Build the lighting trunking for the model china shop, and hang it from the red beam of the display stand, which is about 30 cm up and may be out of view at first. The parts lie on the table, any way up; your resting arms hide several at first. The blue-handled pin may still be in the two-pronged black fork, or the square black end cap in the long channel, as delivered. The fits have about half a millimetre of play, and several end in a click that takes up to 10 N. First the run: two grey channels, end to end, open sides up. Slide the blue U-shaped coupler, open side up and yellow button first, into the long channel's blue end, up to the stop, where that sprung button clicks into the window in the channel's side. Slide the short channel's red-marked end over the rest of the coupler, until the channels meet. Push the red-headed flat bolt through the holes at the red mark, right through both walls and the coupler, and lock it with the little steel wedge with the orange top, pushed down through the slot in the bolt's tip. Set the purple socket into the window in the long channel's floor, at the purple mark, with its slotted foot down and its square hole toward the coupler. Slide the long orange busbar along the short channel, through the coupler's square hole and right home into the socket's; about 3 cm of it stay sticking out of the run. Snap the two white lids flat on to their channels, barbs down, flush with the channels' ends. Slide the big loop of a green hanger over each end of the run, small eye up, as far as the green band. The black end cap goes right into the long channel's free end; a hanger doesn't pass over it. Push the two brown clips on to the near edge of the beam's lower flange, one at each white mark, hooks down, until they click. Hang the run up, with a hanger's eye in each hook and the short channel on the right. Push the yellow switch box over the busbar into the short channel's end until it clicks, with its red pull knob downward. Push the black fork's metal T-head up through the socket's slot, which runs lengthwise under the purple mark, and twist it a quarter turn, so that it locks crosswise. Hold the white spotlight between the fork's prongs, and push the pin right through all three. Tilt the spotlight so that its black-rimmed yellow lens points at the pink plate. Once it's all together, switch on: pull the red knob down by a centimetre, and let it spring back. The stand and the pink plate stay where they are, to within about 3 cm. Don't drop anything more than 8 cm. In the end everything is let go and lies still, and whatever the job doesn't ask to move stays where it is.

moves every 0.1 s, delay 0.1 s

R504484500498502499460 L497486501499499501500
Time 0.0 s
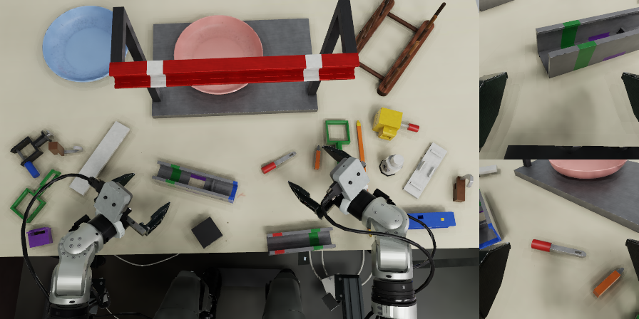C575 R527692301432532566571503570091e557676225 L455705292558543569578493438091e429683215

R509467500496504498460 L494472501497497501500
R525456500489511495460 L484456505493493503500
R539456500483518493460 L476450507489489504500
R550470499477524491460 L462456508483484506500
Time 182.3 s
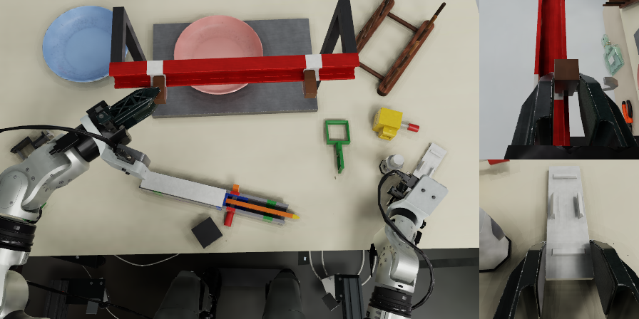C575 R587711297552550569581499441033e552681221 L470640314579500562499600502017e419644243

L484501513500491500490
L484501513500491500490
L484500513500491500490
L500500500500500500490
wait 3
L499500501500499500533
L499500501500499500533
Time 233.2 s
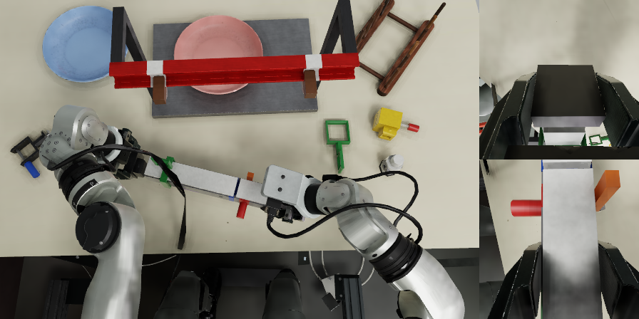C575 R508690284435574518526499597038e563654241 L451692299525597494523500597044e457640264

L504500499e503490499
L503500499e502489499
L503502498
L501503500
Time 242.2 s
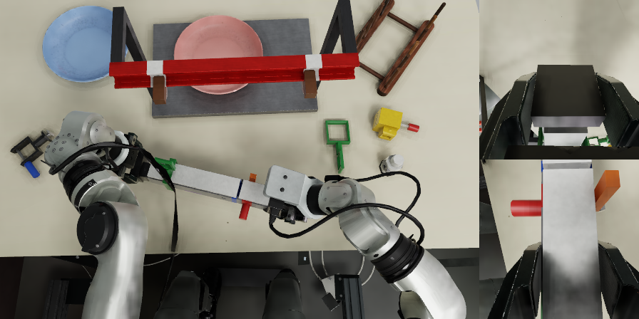C575 R509691284436575517526501596038e564654241 L453694298525597494519501598044e459637264

R498499501 L510498500501503499490
R495498501 L512497501501505498490
R493496500501499502490 L514497501501506498490
R491495500502498503490 L515497502501506497490
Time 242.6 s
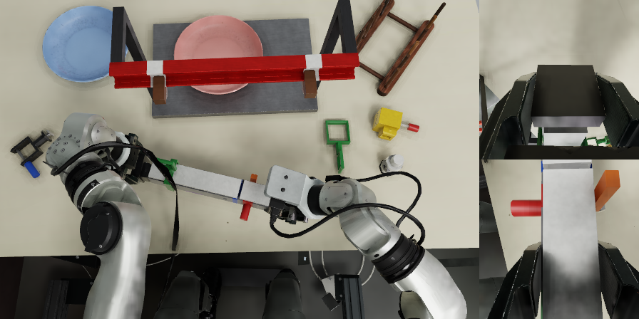C575 R509691283436575516526501596038e564654241 L453694297525597495518500598044e460637264

R500500500500500500490 L500500500500500500490
hold
hold
L503500500
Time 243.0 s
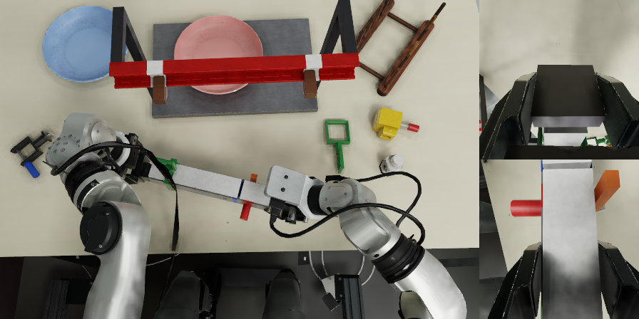C575 R509691284436575517527501596038e564654241 L453694298525597495518500598044e460637264

L503500500
R498499500 L499498500501502500490
R496498501501499501490 L495495501501504500490
R495498501 L493494501502504500490
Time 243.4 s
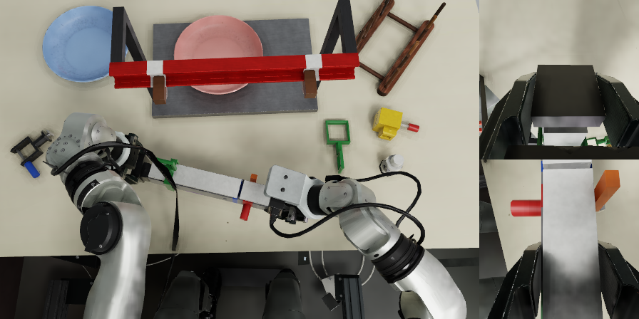C575 R509691284436575517526501596038e564654241 L453693297525597495519500598044e460636264

R495498501502499501490 L491494502502503500490
R498499500 L494497501
L496498501
L498499500
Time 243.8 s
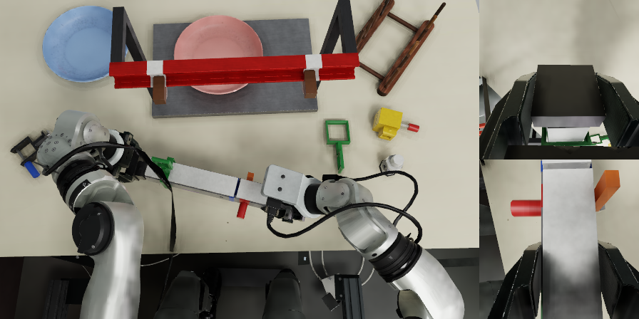C575 R508690284435574518526499597038e563654241 L451692298525597496522498597044e458636264

L497499500
L497500500
L498500500
L498500500
hold
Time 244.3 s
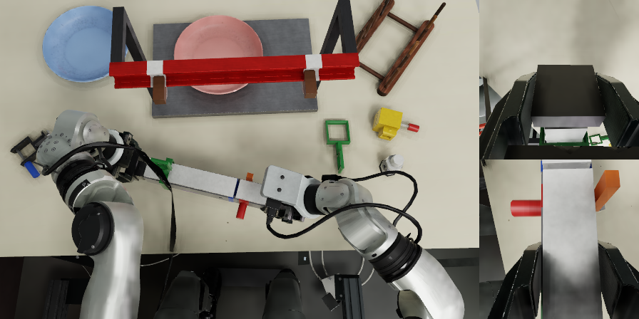C575 R508690284435574518525499597038e563654241 L451692298525597496522498597044e458636264

hold
hold
L499500499
L498501499
L499501499
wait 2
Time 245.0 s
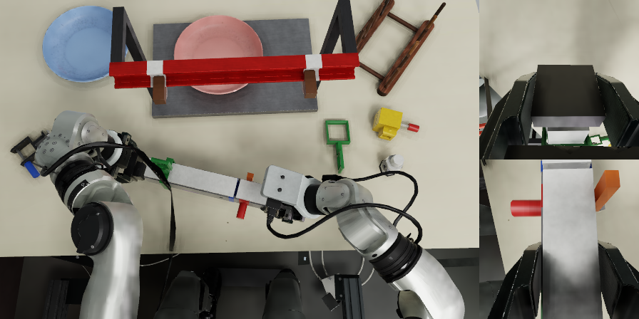C575 R508690284435574518526499597038e563654241 L450692298525597496522499598044e457636264

hold
L501501500499500500490
L501501501499501499490
L501501501
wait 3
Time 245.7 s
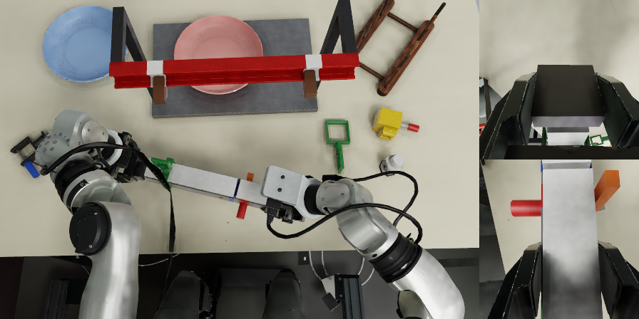C575 R508690284435574518526499597038e563654241 L450692298525597495523499597044e457637264

hold
L502500501
L502500501
L503500500
L505500499
